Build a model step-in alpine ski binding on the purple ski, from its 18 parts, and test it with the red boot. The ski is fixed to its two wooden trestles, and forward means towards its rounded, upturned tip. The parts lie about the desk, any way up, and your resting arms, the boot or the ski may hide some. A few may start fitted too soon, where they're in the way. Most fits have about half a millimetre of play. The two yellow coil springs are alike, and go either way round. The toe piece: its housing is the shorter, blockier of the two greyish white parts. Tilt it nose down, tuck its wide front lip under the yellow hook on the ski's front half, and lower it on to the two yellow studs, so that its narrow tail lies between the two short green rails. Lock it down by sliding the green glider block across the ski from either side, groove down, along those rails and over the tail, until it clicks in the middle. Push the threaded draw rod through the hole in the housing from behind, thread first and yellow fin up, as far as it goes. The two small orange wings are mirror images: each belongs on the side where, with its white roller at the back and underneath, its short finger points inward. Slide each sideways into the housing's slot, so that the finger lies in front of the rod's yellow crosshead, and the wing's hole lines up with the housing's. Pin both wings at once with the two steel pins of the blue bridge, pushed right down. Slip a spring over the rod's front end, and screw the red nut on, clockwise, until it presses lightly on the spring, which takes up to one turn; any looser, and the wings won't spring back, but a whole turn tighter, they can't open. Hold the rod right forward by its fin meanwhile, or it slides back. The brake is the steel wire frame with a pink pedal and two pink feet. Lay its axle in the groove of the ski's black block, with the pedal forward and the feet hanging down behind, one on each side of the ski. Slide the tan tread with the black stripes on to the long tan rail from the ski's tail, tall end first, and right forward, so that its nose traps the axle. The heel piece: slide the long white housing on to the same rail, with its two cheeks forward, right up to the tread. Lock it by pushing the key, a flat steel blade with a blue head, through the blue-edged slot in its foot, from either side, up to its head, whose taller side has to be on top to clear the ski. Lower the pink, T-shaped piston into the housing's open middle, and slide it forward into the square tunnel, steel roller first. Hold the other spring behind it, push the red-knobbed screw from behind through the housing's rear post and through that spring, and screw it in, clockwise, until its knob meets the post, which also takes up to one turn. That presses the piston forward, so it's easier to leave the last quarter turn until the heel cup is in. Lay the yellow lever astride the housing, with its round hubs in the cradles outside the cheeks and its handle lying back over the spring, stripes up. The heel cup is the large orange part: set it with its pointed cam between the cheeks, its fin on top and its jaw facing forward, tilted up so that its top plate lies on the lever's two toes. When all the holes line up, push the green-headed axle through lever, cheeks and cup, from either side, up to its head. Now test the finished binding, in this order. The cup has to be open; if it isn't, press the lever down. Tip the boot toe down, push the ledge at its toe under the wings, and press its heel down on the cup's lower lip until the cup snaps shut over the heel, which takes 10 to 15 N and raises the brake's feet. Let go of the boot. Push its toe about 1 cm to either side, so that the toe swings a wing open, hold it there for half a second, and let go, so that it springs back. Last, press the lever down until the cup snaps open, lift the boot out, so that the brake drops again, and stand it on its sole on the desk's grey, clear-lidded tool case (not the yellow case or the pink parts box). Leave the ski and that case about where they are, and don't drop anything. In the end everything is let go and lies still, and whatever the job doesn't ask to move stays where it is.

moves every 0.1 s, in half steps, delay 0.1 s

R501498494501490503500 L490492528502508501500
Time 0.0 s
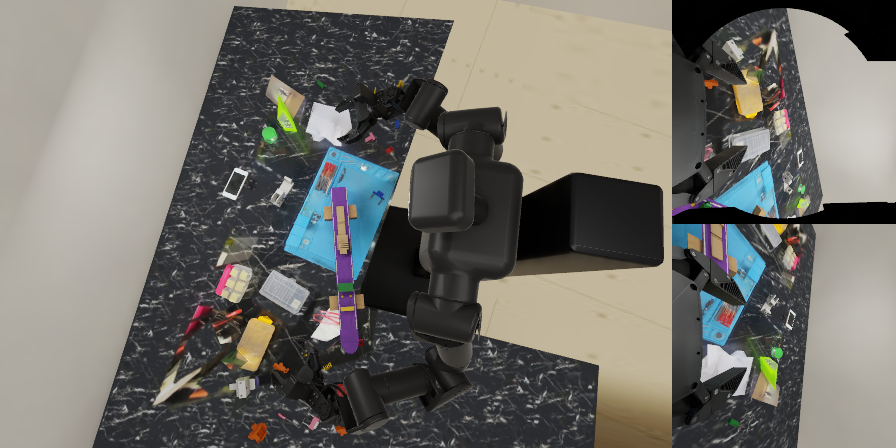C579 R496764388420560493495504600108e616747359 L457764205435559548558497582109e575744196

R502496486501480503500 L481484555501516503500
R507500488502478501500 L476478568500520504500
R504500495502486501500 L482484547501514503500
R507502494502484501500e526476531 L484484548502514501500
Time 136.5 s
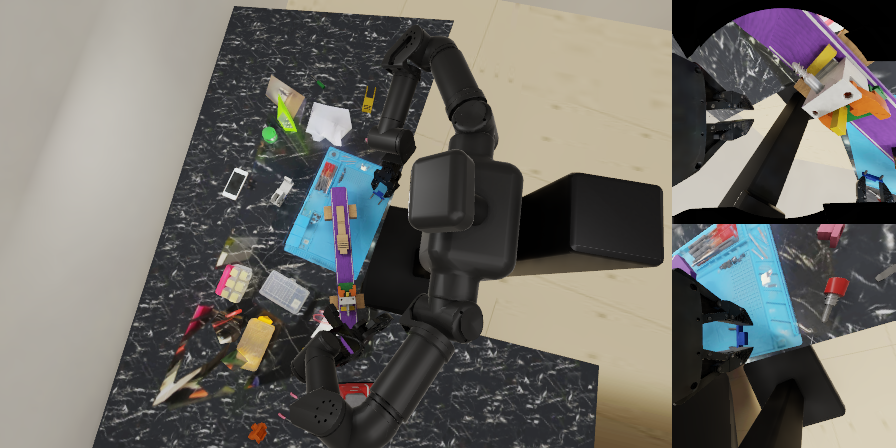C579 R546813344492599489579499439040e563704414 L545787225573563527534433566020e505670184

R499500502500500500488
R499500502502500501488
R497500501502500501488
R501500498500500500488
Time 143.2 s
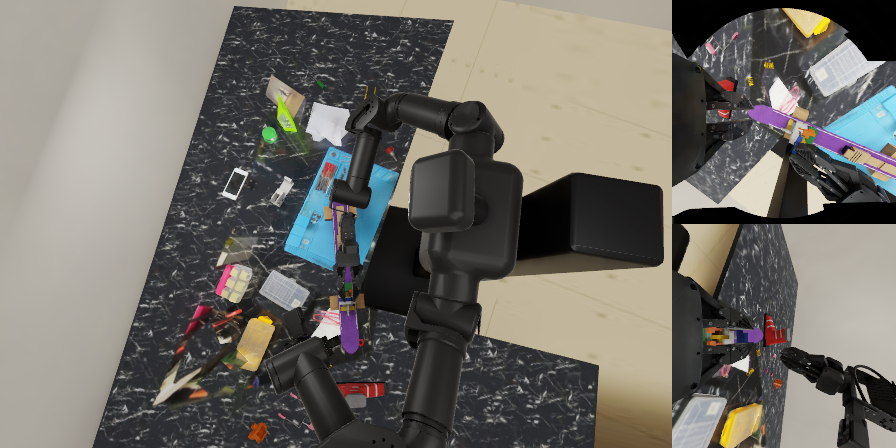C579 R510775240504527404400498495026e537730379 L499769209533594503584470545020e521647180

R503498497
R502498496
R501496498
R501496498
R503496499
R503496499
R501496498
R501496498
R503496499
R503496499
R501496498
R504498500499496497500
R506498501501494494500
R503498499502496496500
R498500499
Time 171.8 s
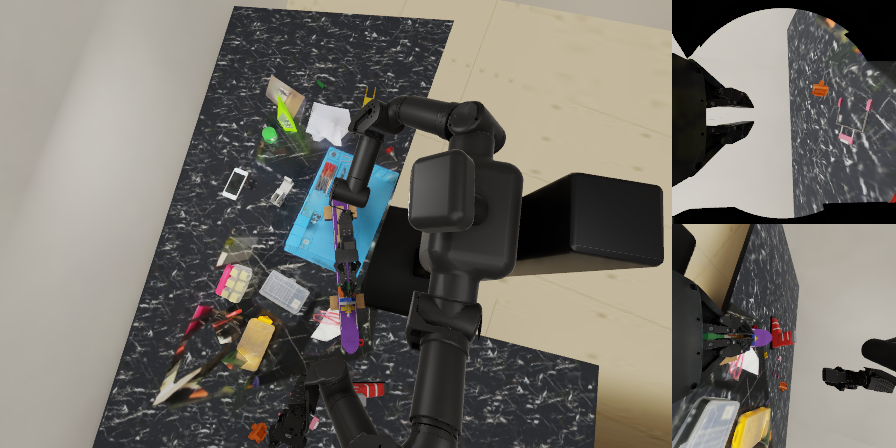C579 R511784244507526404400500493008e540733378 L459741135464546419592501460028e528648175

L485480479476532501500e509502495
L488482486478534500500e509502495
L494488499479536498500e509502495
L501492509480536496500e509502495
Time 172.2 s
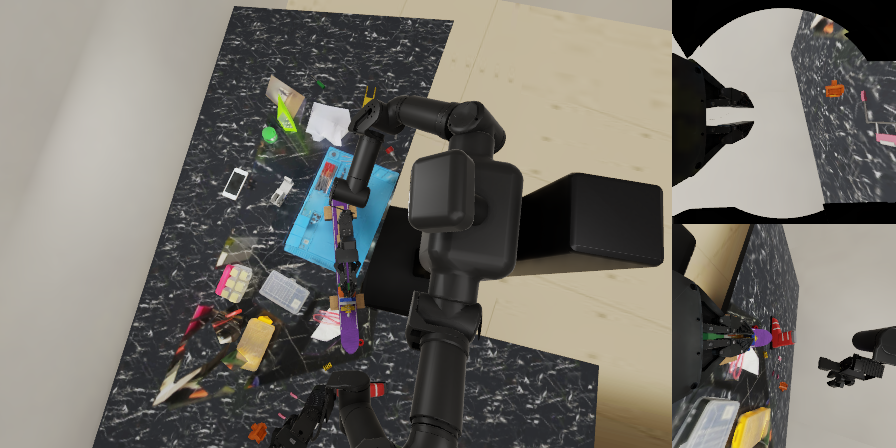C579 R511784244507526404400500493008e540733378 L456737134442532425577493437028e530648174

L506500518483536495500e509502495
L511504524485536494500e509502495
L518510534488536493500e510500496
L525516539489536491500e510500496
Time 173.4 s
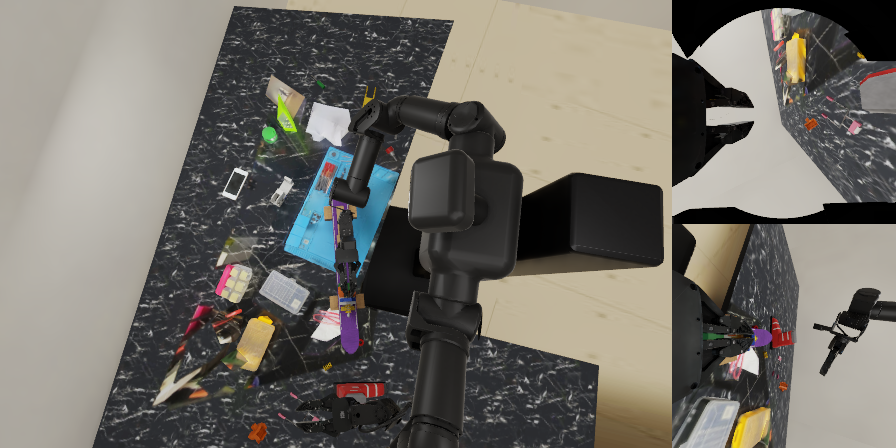C579 R511784244507526404400500493008e540733378 L478748168410542487502474403028e536647172

L579520555504528484500e509496499
L579516553506526485500e510498498
L581512550508524486500e508498497
L579508549508522486500e507498499
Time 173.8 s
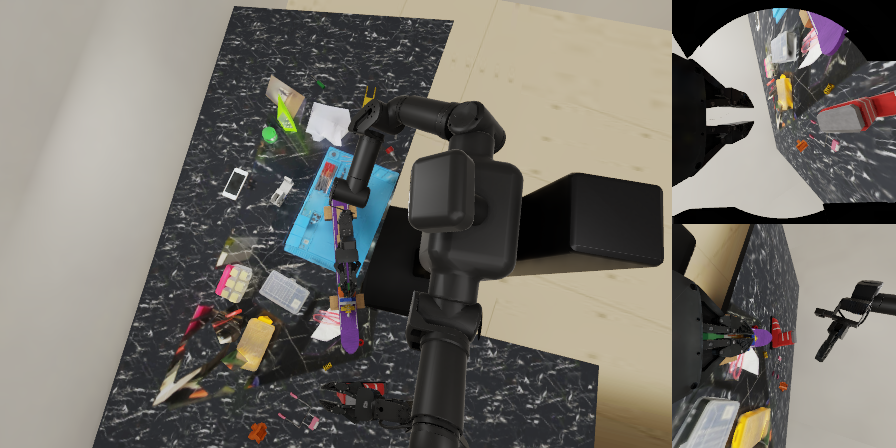C579 R511784244507526404400500493008e540733378 L494751181415552508479480404028e537647172

L578508546508522486500e507496499
L577504544508520486500e506496501
L572500539507516488500e506496501
L567498537507516488500e504496500
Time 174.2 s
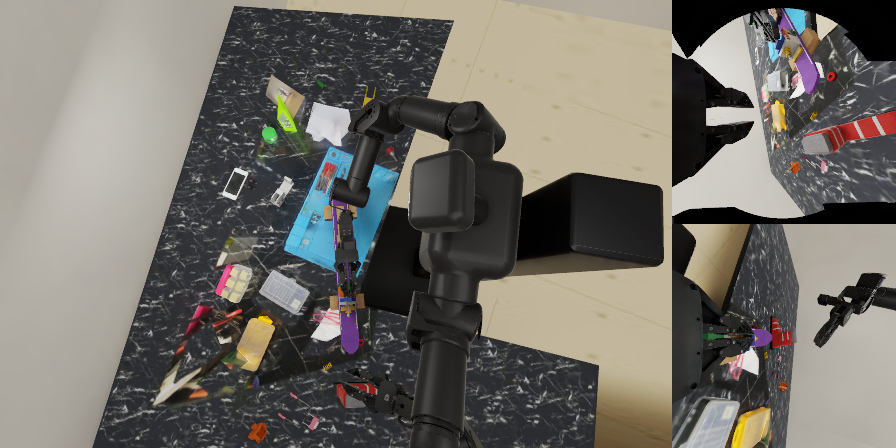C579 R511784244507526404400500493008e540733378 L511752191423559524463489408028e539646171

L560496532507514490500e504496500
L554494527507512490500e504498500
L544494523506508492500e504498500
L540494519505508493500e503500499
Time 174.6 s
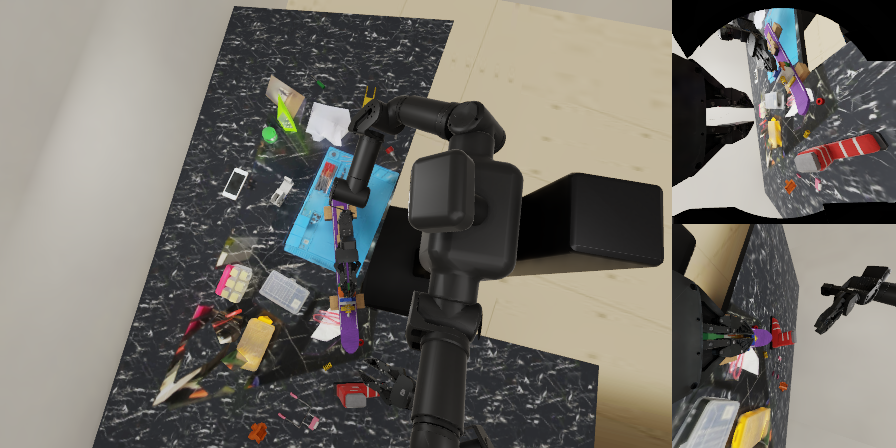C579 R511784244507526404400500493008e540733378 L522751197430563534454497411028e539646172

L531494515504506495500e503500499
L522496509503504497500e503500499
L513498505e503500499
L504500500e500500500
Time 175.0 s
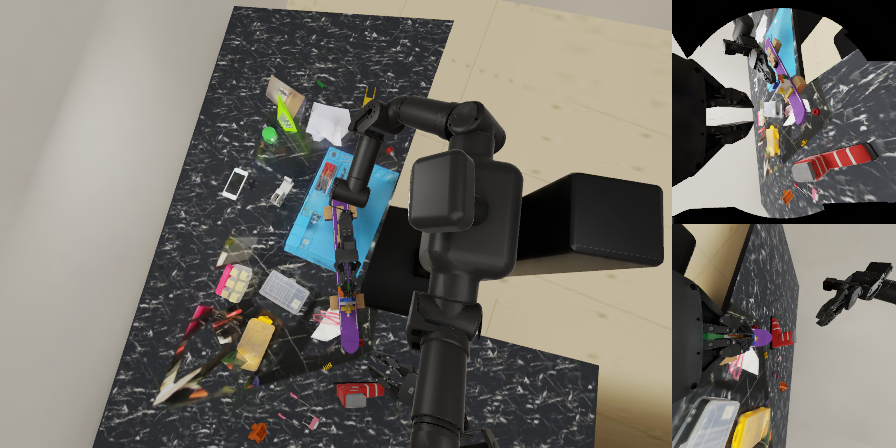C579 R511784244507526404400500493008e540733378 L527750200433564538451500413028e540645172

hold
hold
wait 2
L502530501
L501560503
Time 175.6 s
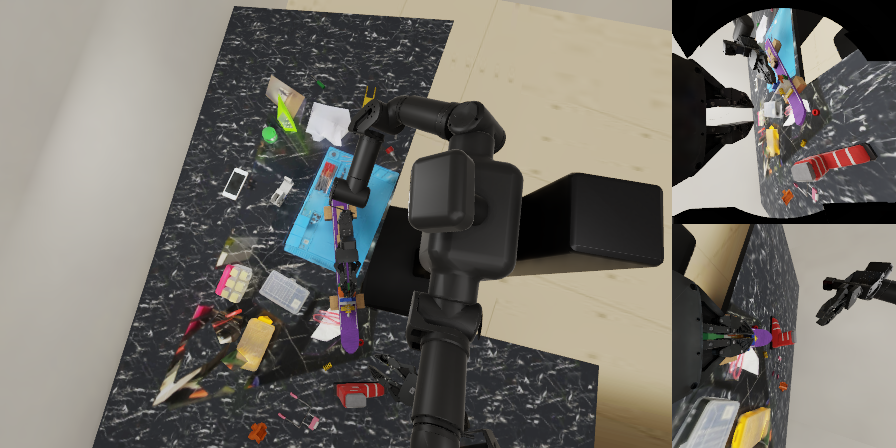C579 R511784244507526404400500493008e540733378 L527753200433564538451500413028e540648170

L497566503
L497566501
L497570501
L497566503
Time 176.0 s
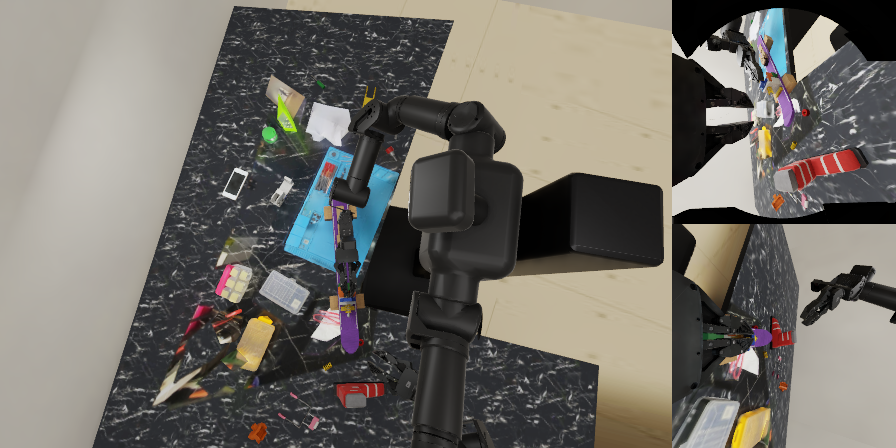C579 R511784244507526404400500493008e540733378 L527767200433564537452500412028e542659165

L497566501
L497570501
L497568501
L497566501
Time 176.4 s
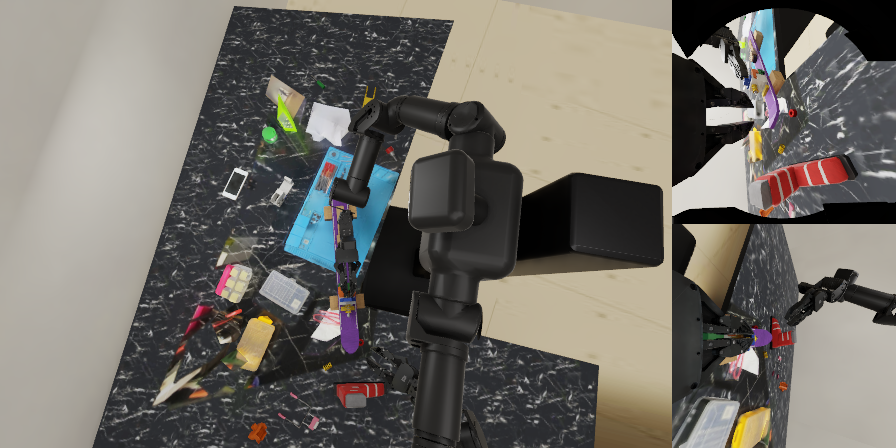C579 R511784244507526404400500493008e540733378 L527781200433564538452500413028e545672162

L497568501
L497562503500502500500
L497538501
L498530499
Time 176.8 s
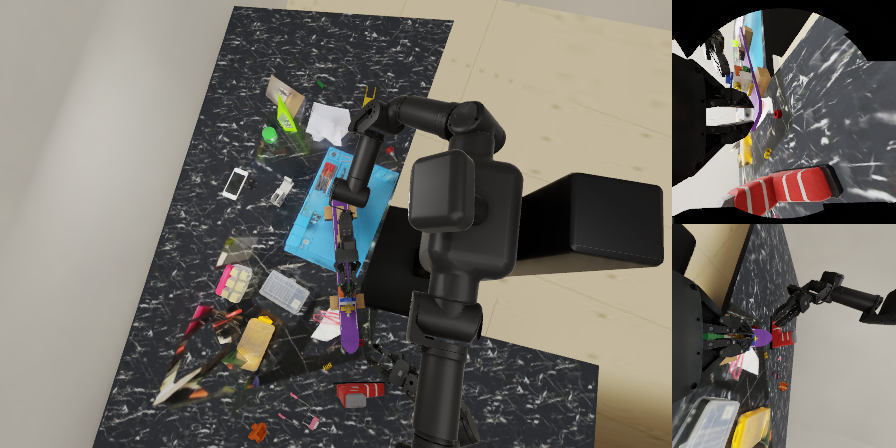C579 R511784244507526404400500493008e540733378 L527793200433564538451501413028e547682160

L498532499
L497532501
L497526501
L497520501
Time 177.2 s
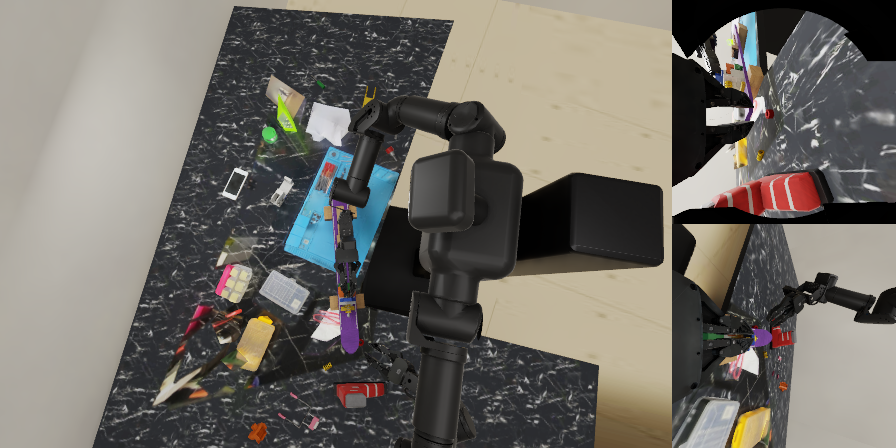C579 R511784244507526404400500493008e540733378 L527799200433564538451500413028e548687160

L497516501
L498514499
L498512499
L496512498
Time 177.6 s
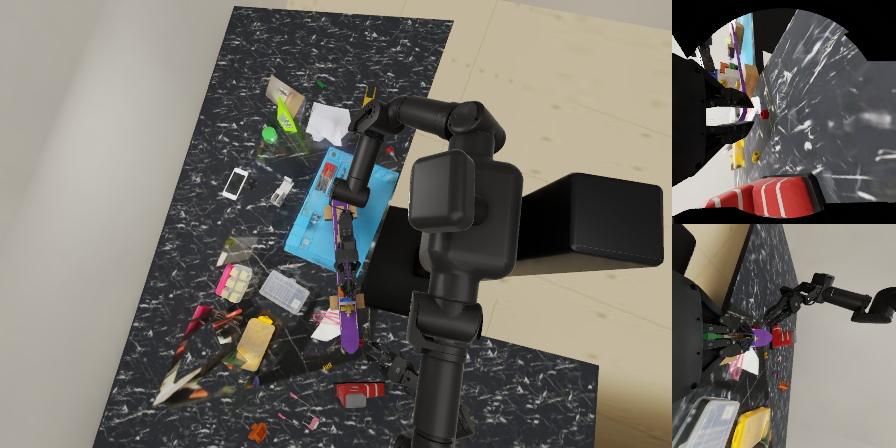C579 R511784244507526404400500493008e540733378 L527802200433564538451500413028e549690161

L496510500
L496510500
L497506501
hold
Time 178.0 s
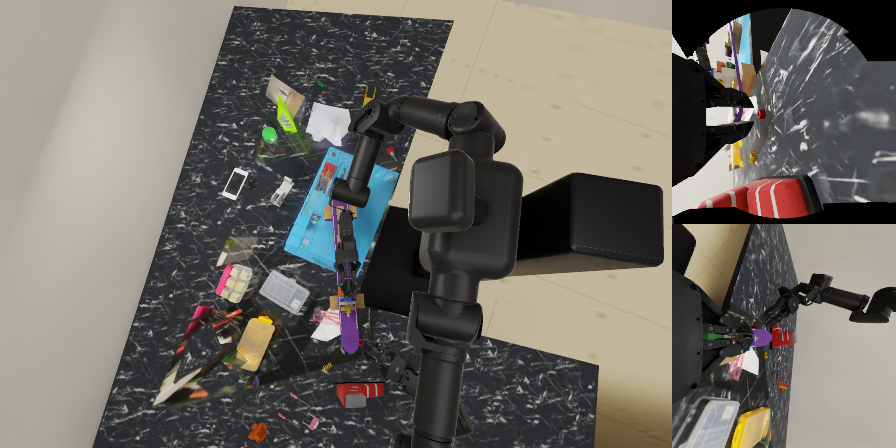C579 R511784244507526404400500493008e540733378 L527804200433564538451500413028e549692161

hold
hold
hold
L489514506500496500516
L485524511500494500516
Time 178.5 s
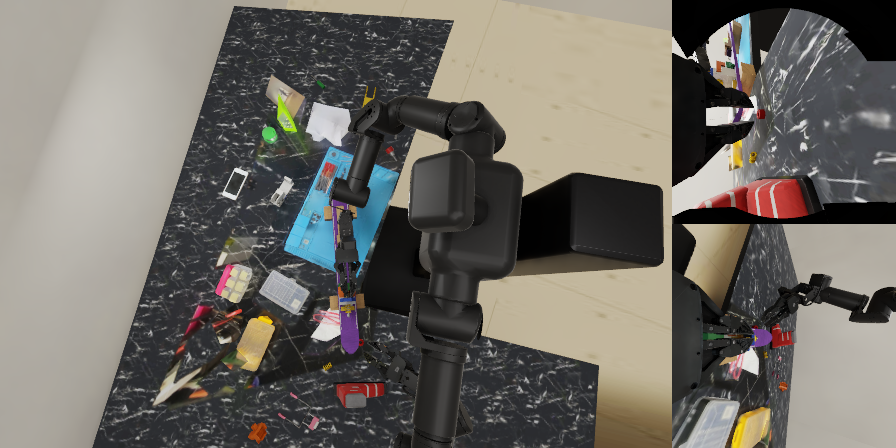C579 R511784244507526404400500493008e540733378 L526805200433564537452500412032e549693161

L488518512500496500512
L490514509
L486514507
L487512510502498501500
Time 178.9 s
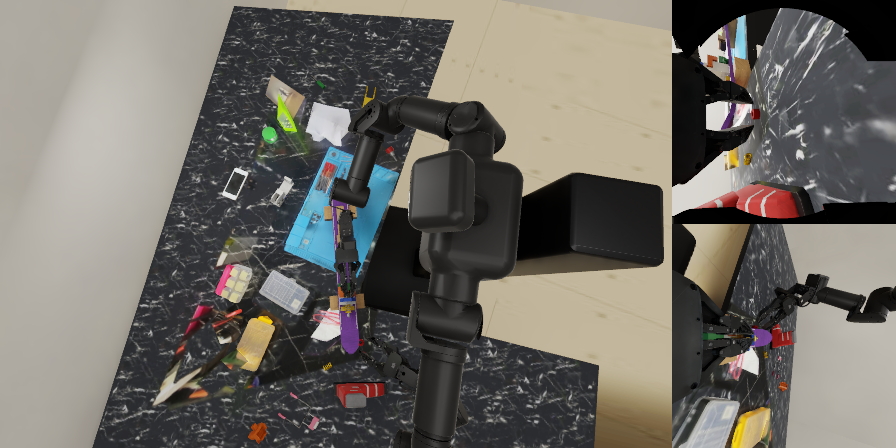C579 R511783244507526404400500493008e540733378 L524809202432564536453500412044e550695161

L491510507
L495508502
L493506501
L492506503
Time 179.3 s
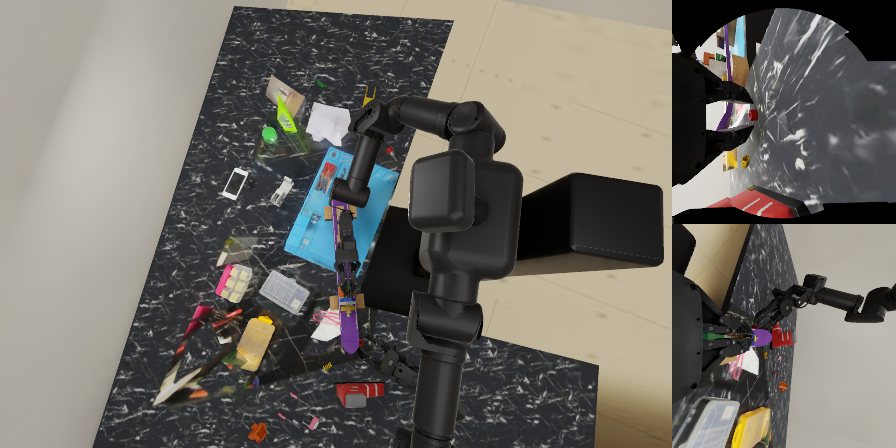C579 R511783244507526404400500493008e540733378 L522810203432564535454500411044e550697162

L491508505
L491508505
L495504502
hold
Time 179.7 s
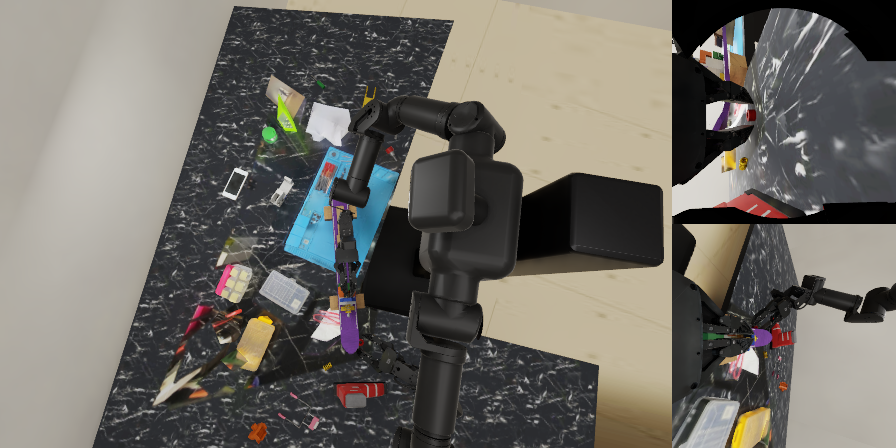C579 R511783244507526404400500493008e540733378 L521811204432564535454500411044e550698162

hold
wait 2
L500500500501500498494
L500500500500500500494
L500498500500500500488
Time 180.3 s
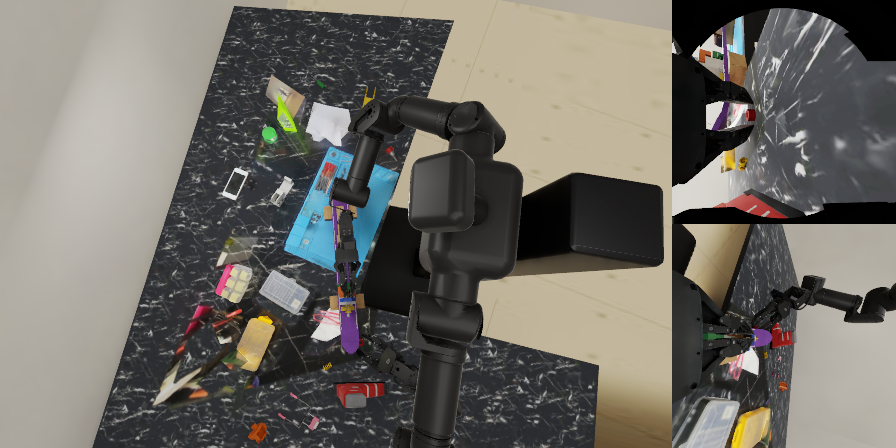C579 R511783244507526404400500493008e540733378 L521812204432564535454500411040e550698162

L500500500500500500488
L500500500500498500488
L500500500500498500488
L501500503500500500488
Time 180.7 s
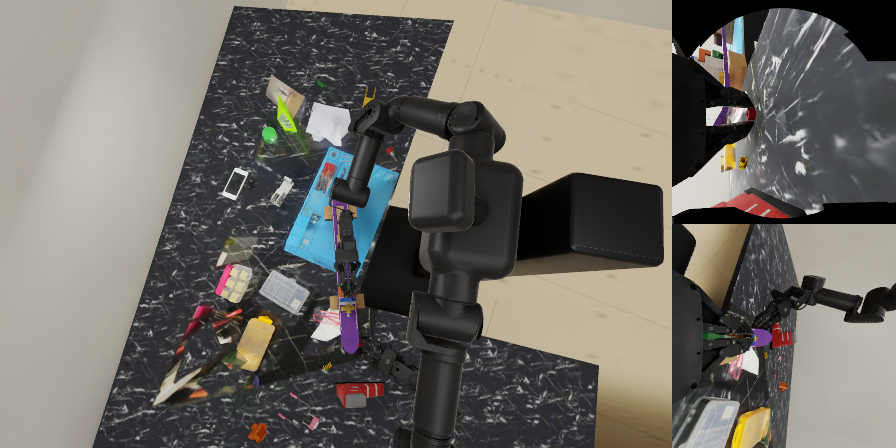C579 R511783244507526404400500493008e540733378 L521812203432564535454500411025e550698162

L501498503500500500488
L501498503500500500488
L501500503500500500494
L500500500500500500494
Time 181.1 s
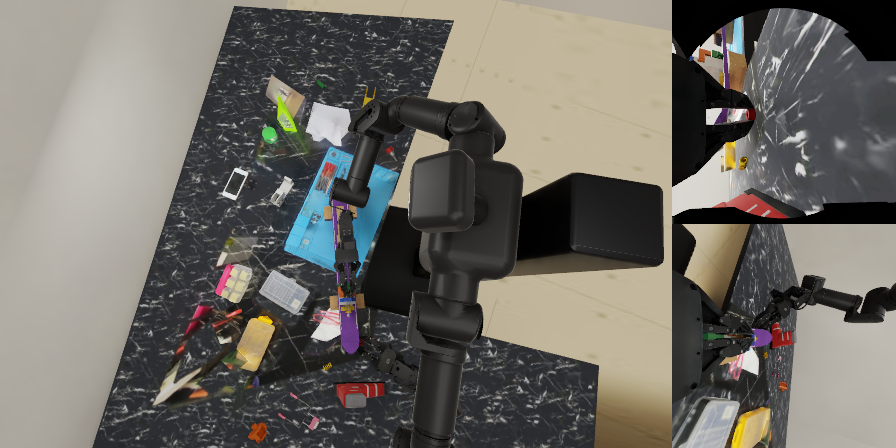C579 R511783244507526404400500493008e540733378 L521812204432564535454500411024e550697162

L500498500500500500494
L500498500500500500504
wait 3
L517476492500504500500
L534452482500506500500
L531426463501498494500
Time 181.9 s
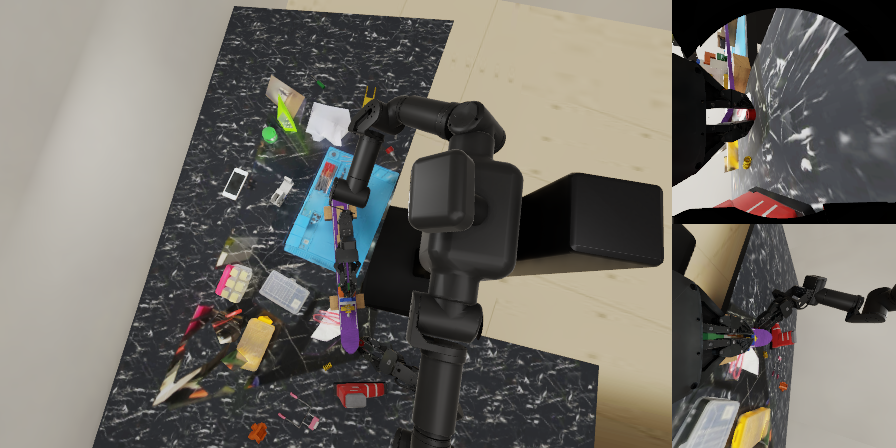C579 R511783244507526404400500493008e540733378 L523806202432563537452500412024e549691161

L517408460503490488500
L498398460504484484500
L489396465506480481500
L481394468503480477500
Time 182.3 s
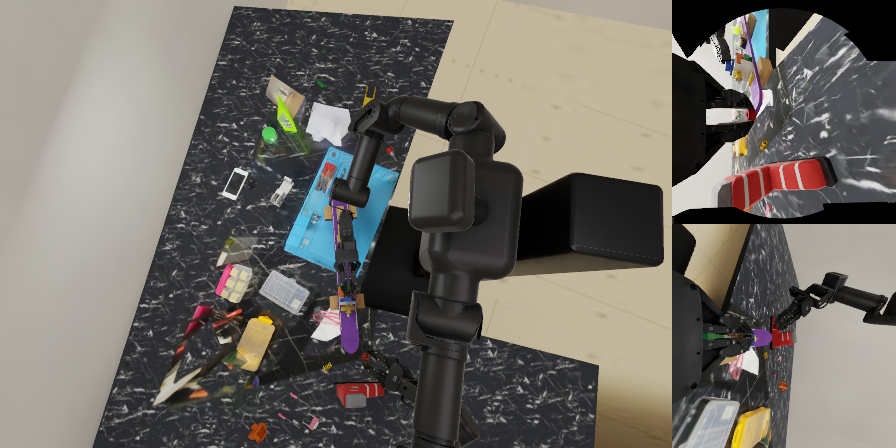C579 R511783244507526404400500493008e540733378 L522786194435569532462507408024e542670164

L477396473503480473500
L470404483500478470500
L472416490496478468500
L473436502494480469500
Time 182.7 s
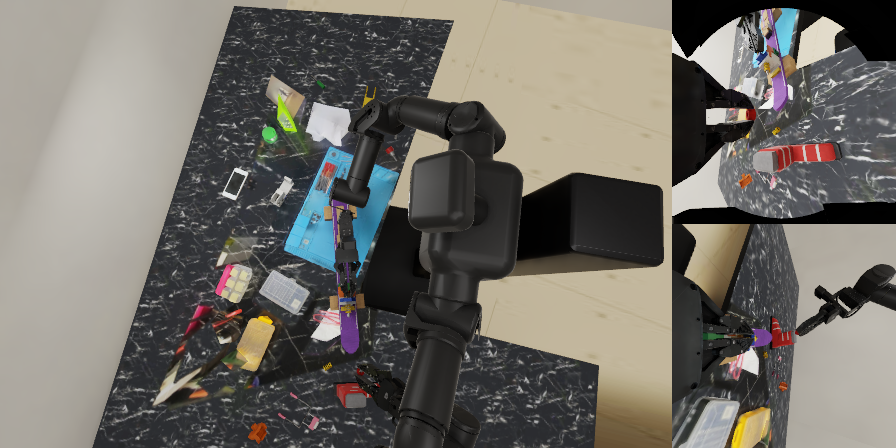C579 R511783244507526404400500493008e540733378 L516766188446581522480513403024e528644180

L477452508489480469500
L479466515486478472500e459412658
L476474520484478476500e493418655
L474482526485478479500
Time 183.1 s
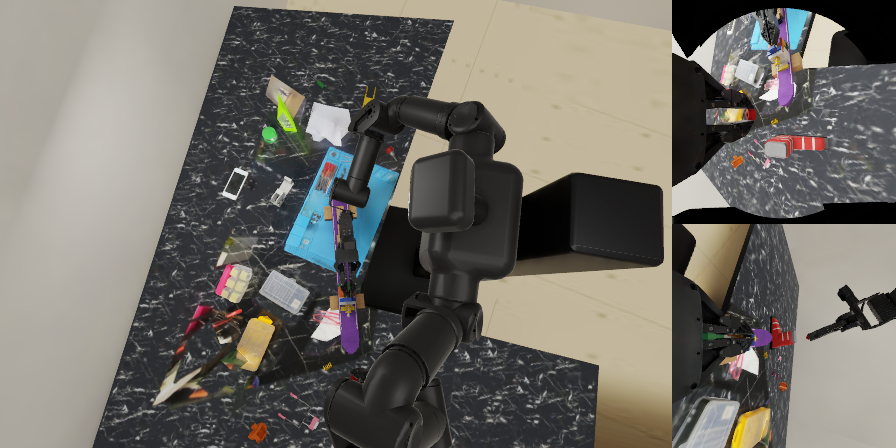C579 R511783244507526404400500493008e540733378 L512758187463593503501504400024e517626210

L473488528484480480500
L477494529484480482500e549454584
L478498527481478483500e562458544
L472498530484476487500
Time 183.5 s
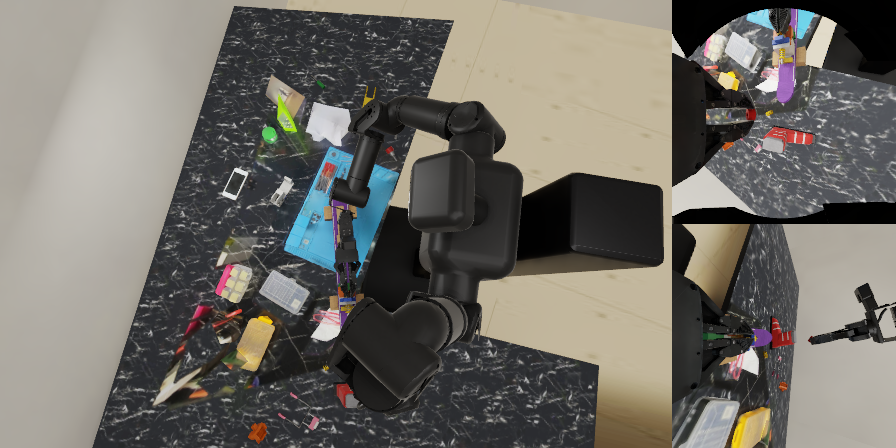C579 R511783244507526404400500493008e540733378 L510757190479596483521488403024e522617230

L473500528484478487500
L479506524485476485500e509496484
L479508524484476487500e497502466
L479510524486474487500
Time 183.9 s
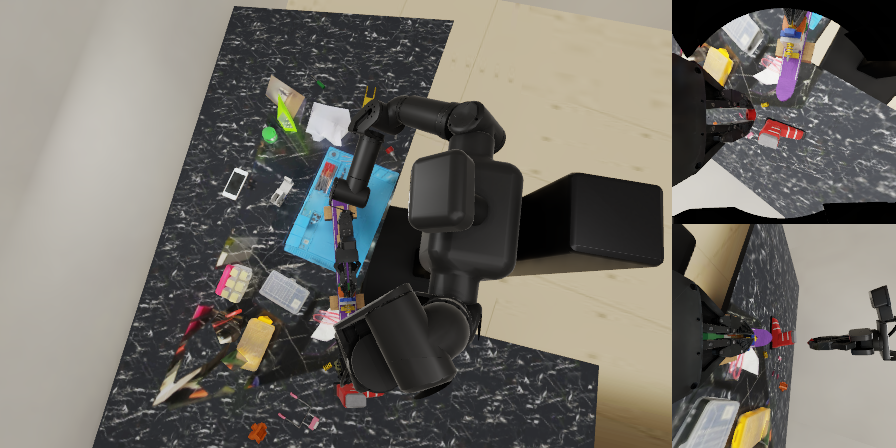C579 R511783244507526404400500493008e540733378 L507758193495594467539472412024e524615230

L485512524488472486500
L489514521487472486500e464526457
L491516520487472484500e465532439
L492520525493468486500
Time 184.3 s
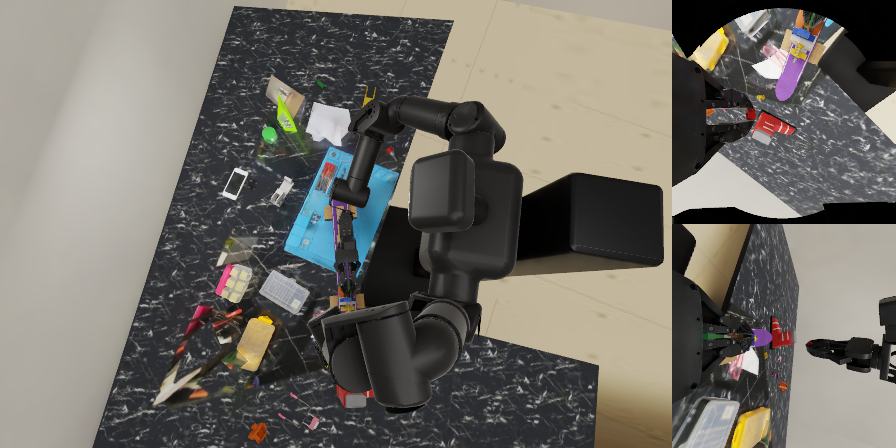C579 R511783244507526404400500493008e540733378 L506760197514590458553458427024e518619225

L491520520491468485500
L495520517489468485500e455546462
L497520518491468485500e460548450
L500522522495466485500
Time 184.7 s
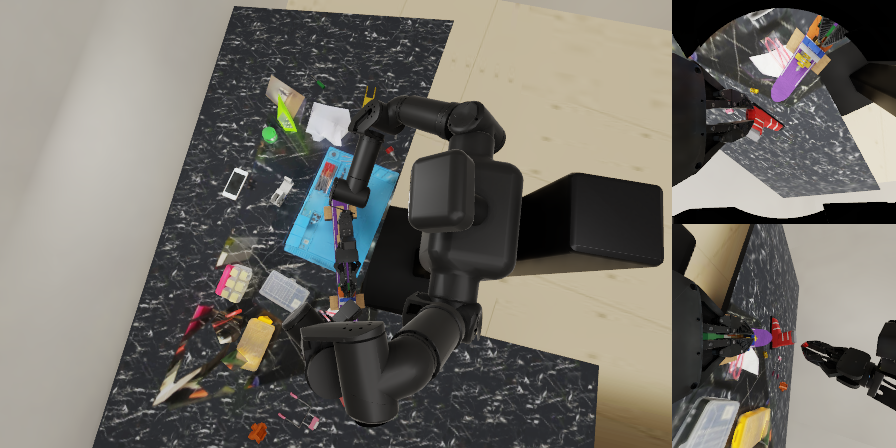C579 R511783244507526404400500493008e540733378 L505763200534584458564446445024e510628218

L497520516494466484500
L498522514495466485500
L500522515495466485500
L502522516498466484500
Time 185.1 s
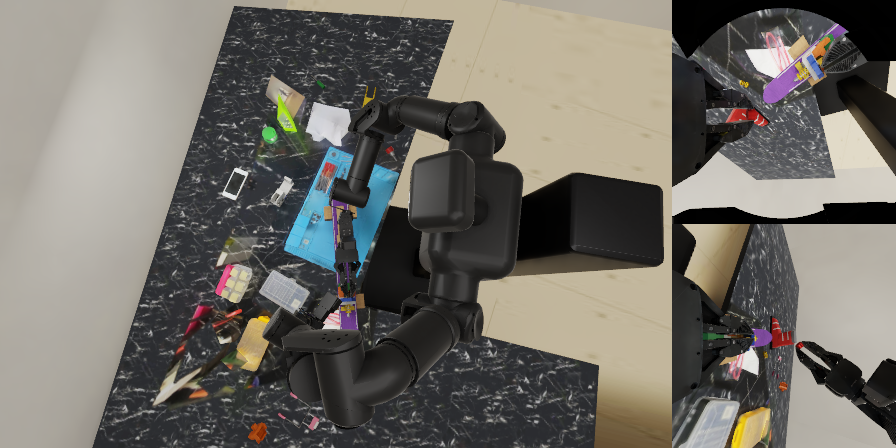C579 R511783244507526404400500493008e540733378 L506767204554577466569437465024e503637214

L502522516499466482500e475554468
L505522515501464483500e479556463
L504524517502464486500
L505524513503466484500
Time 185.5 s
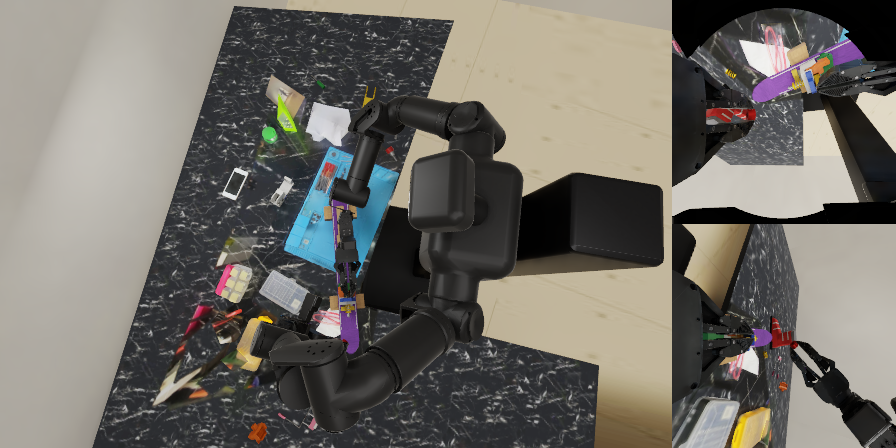C579 R511783244507526404400500493008e540733378 L507770208569570483568429482024e498647208

L505524513504466484500
L507524514506464485500
L506524516509464484500
L507524514509466484500
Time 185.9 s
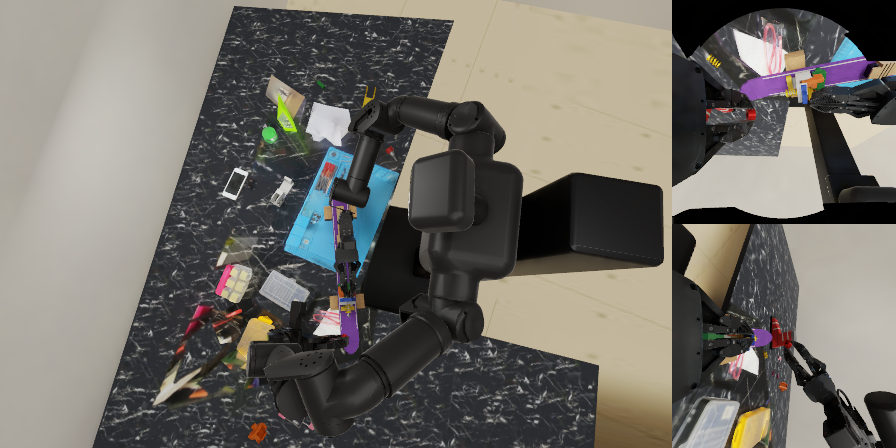C579 R511783244507526404400500493008e540733378 L508774211579562506562422496024e496657202

L508524512511466485500
L509524515513466486500
L510526513513466486500
L510524513515466485500
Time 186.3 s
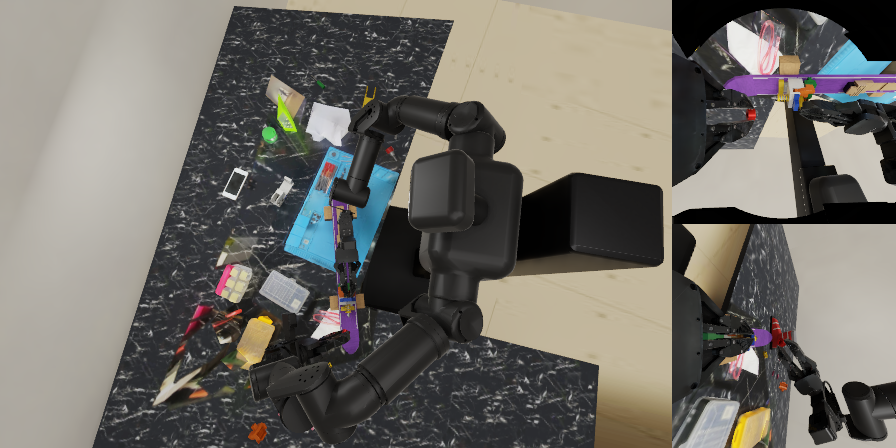C579 R511783244507526404400500493008e540733378 L509779215580552531553416502024e498669195

L512524514517466486500e521562455
L512526512516468487500
L512526514516468487500
L512528514516468487500
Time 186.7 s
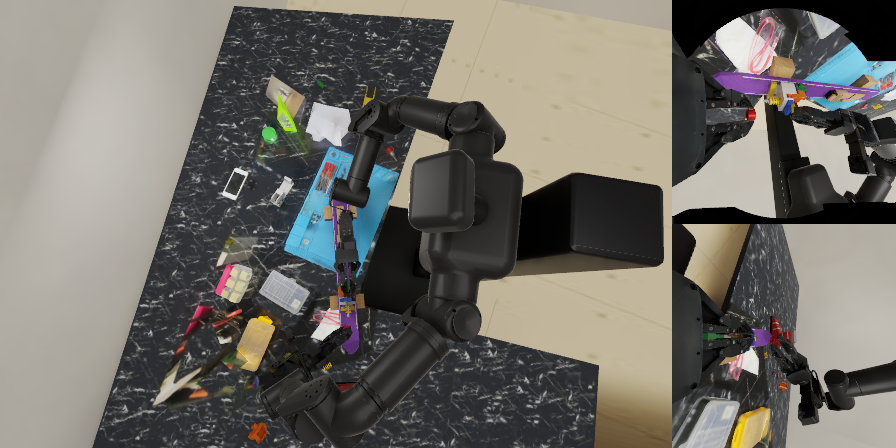C579 R511783244507526404400500493008e540733378 L511783219574539555544410503024e501680187

L512528512516470487500
L510522507510480491500
L507520503503492497500
L500518504
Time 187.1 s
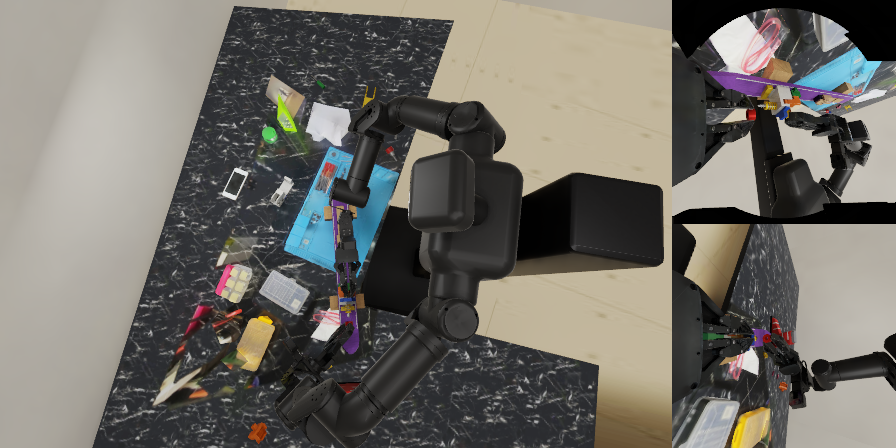C579 R511783244507526404400500493008e540733378 L512787221567530568539408502024e504689185

L500516504501498498500
L502514505
L503512503
L501512503
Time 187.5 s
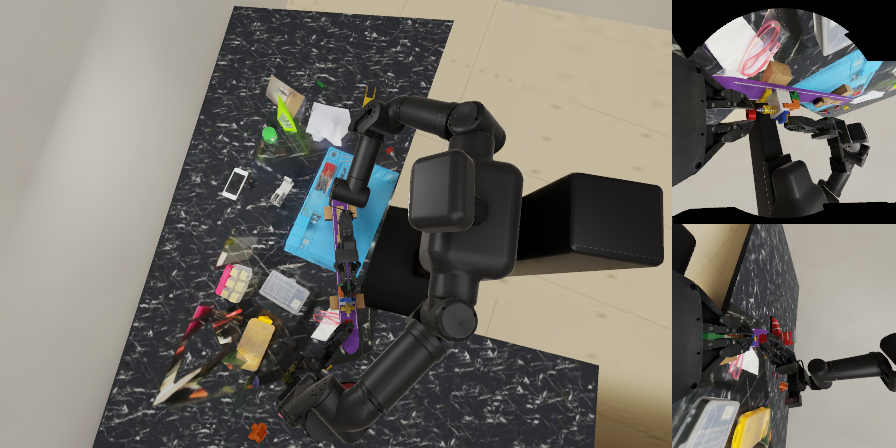C579 R511783244507526404400500493008e540733378 L512790222567529569538408501024e503692186

L501512503500498500500
L501512503
L502508501
L501504498
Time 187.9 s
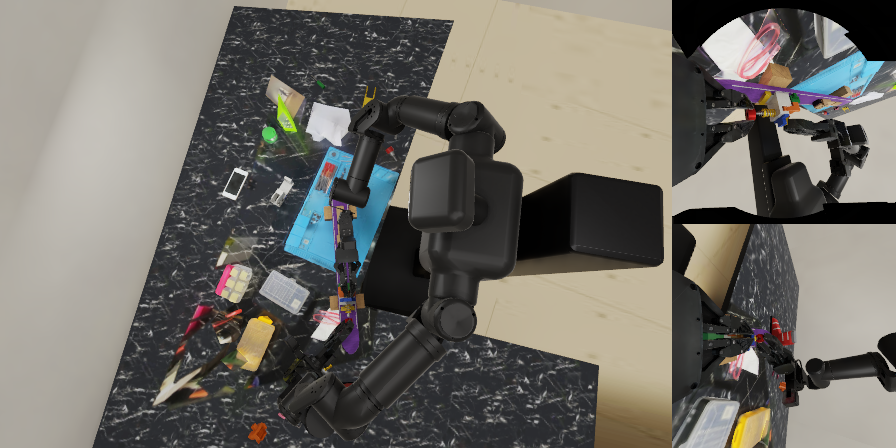C579 R511783244507526404400500493008e540733378 L513791223566529569538408501024e503694186

hold
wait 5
L501502503502498501500
L500502504
L501502503
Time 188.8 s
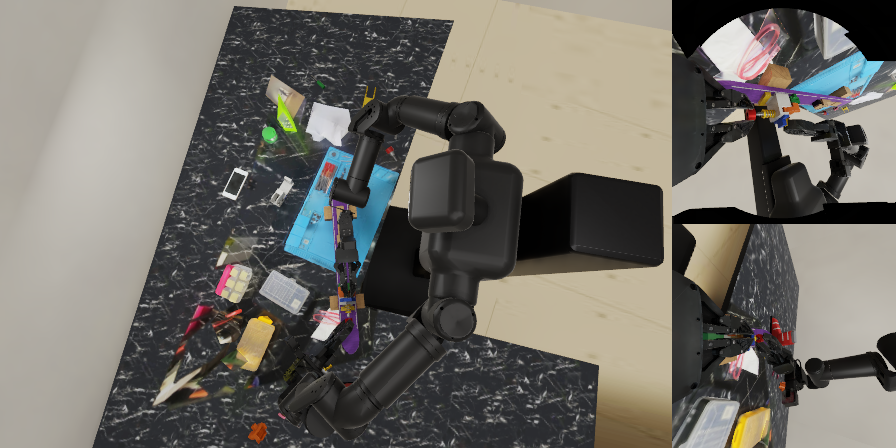C579 R511783244507526404400500493008e540733378 L513792223566528570539408501024e503694186

L500500504
L501500507
L500500511
L497500512
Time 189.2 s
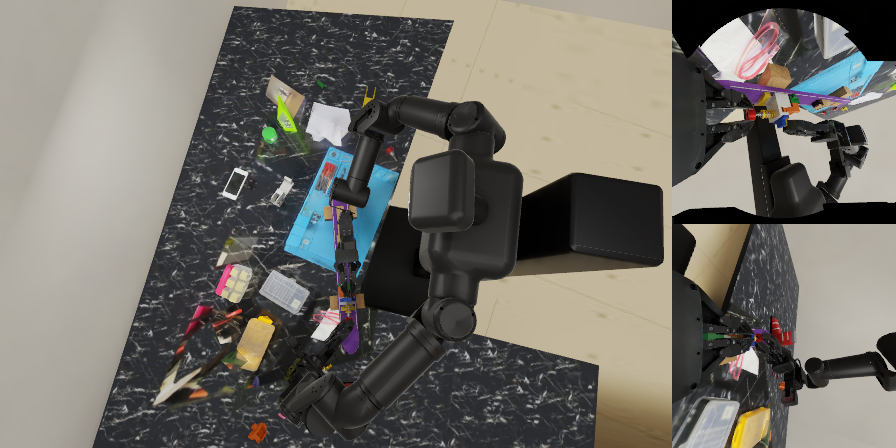C579 R511783244507526404400500493008e540733378 L513792224565528570539408501024e503694186

L496498514
L499498508
L498498504
hold
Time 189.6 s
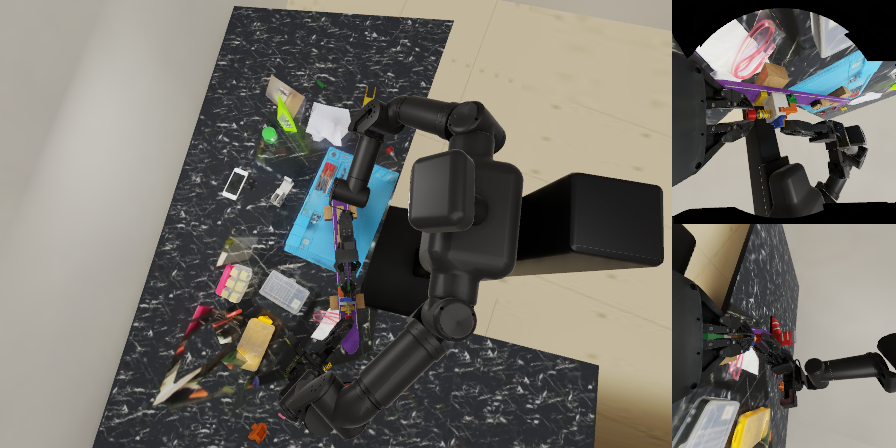C579 R511783244507526404400500493008e540733378 L513792225565528570539408501024e503694187

hold
L499500506
L499500508
L499498508
L499498508
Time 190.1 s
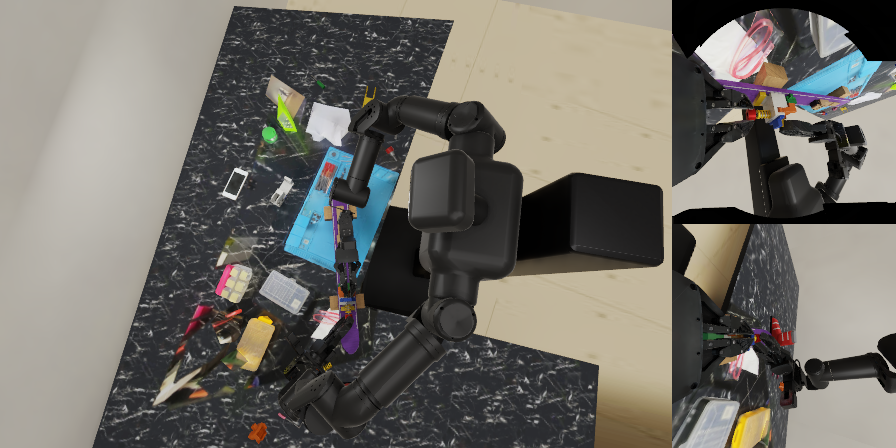C579 R511783244507526404400500493008e540733378 L512792226565529570539408502024e503694187

L499500508
L499500508
L499498506
L499498506
L499498506
L499498506
L499498506
L499498506
L499498506
L499498506
L499498506
L499498506
L499498506
L499498506502500512490
L499500506500500522490
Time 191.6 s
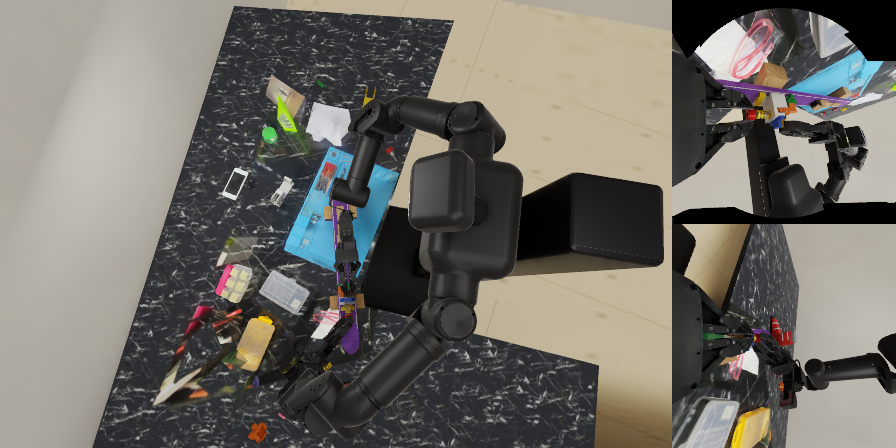C579 R511783244507526404400500493008e540733378 L512792226565531570542409502024e504692186

L499498506501498524490
L499498508500498526490
L499498506498498525490
L499498508500498526490
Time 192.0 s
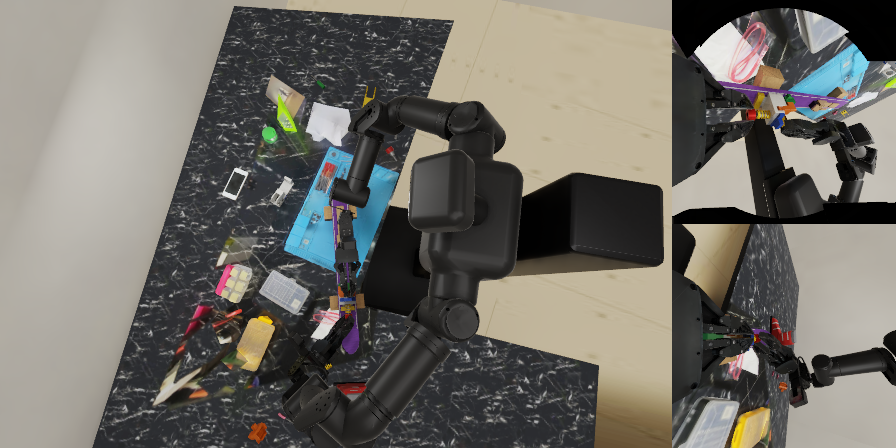C579 R511783244507526404400500493008e540733378 L512793226558543569558418503024e508686180

L499498508500498526490
L499498508500498526490
L499498508500498526490
L499498508499498523490
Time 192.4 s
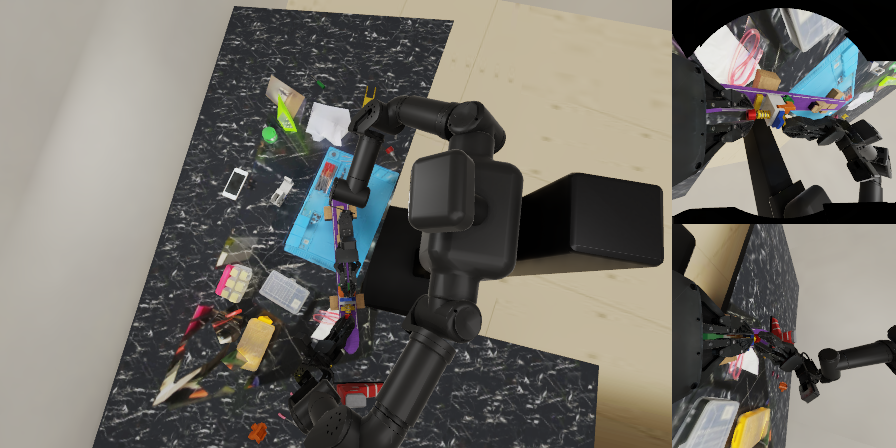C579 R511783244507526404400500493008e540733378 L512793226548554569572431504024e515680174

L499498508499498523490
L499498508501498524490e539484475
L499498508501498524490e535484478
L499498508500498522490
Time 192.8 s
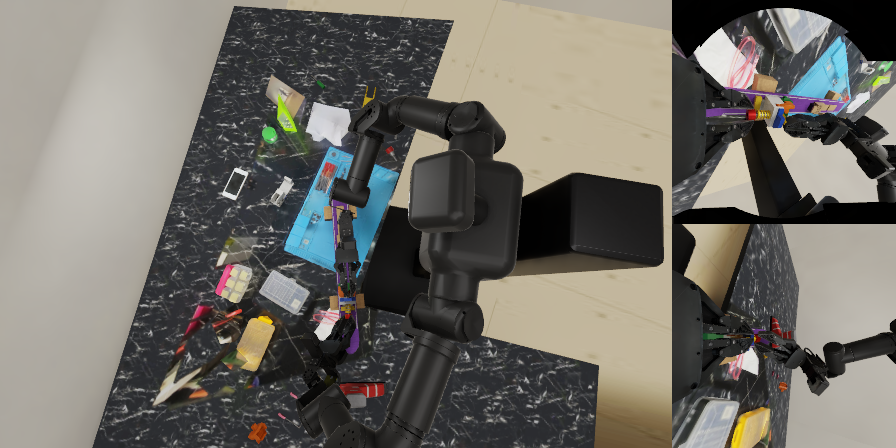C579 R511783244507526404400500493008e540733378 L512793226538562568583444505024e521676170

L499498508499498523490
L499498508501498524490
L499498508501498524490
L499498506499498523490
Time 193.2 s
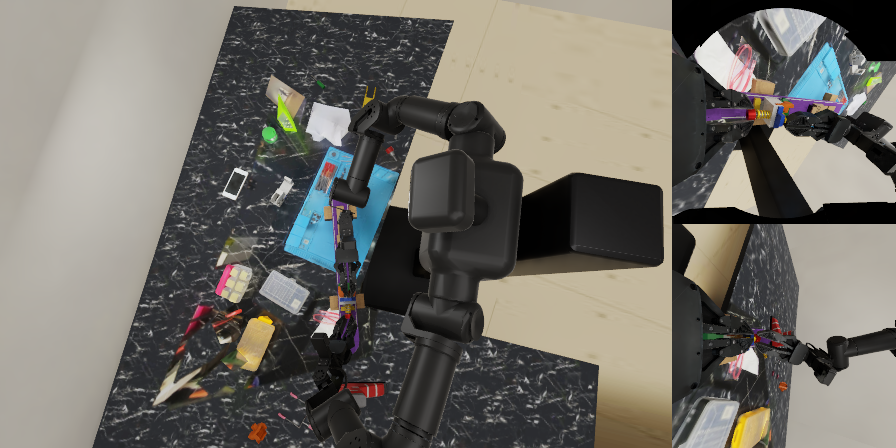C579 R511783244507526404400500493008e540733378 L511793226527569567591459506024e524671169

L499498506499498523490
L499498508501498524490
L499498508501498522490
L499498508500498522490
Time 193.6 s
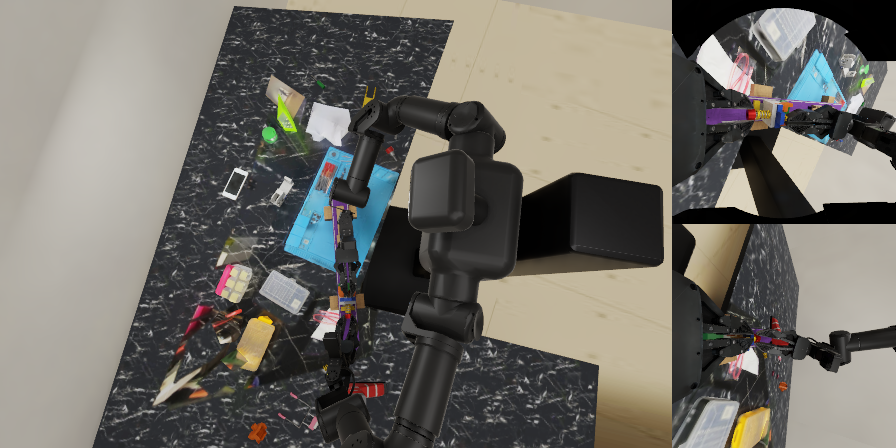C579 R511783244507526404400500493008e540733378 L511793226515573567597475506024e525668169

L499498506500498522490
L501498509500498522490
L501498509500498522490
L499498506500498520490
